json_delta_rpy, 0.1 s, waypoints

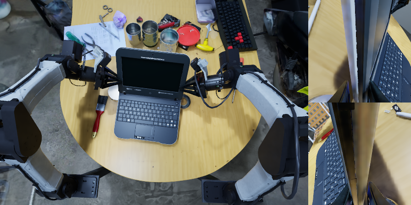R 391 -118 119, -1 89 -45, 79 -27 -55, 19. L 413 141 120, 3 -90 -44, -80 -28 53, 21. Camera 156 -11 723, 27 1 -96, 4 -100 0

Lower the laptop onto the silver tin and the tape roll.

{"right": {"position": {"x": 0.2, "y": -0.1, "z": 0.1}, "rotation": {"roll": -0.1, "pitch": 0.2, "yaw": -0.1}, "grip": 0.07}, "left": {"position": {"x": -0.1, "y": -0.6, "z": 0.8}, "rotation": {"roll": -0.9, "pitch": 1.2, "yaw": 0.4}, "grip": 0.11}}
